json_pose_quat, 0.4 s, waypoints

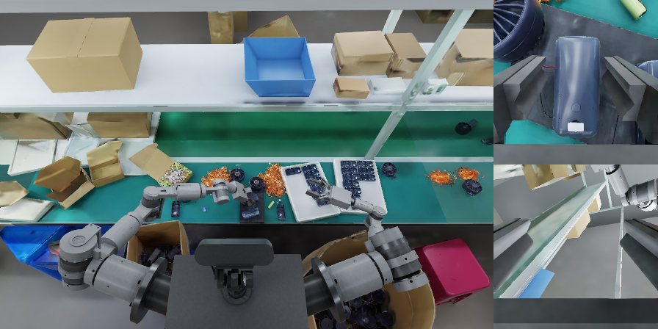R 470 -317 269, 36 93 9, -90 32 30, 73. L 517 -46 50, 21 -44 -87, -95 -32 -7, 50. Camera -162 -30 1439, 54 1 -84, 0 -100 -1
{"right": {"position": [0.470, -0.317, 0.269], "rotation": [0.536, -0.292, 0.610, 0.506], "gripper": 0.073}, "left": {"position": [0.517, -0.046, 0.050], "rotation": [0.118, 0.781, -0.571, 0.224], "gripper": 0.050}}

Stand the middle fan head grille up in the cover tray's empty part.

{"right": {"position": [0.471, -0.317, 0.269], "gripper": 0.074}, "left": {"position": [0.518, -0.048, 0.085], "rotation": [0.120, 0.778, -0.575, 0.223], "gripper": 0.074}}
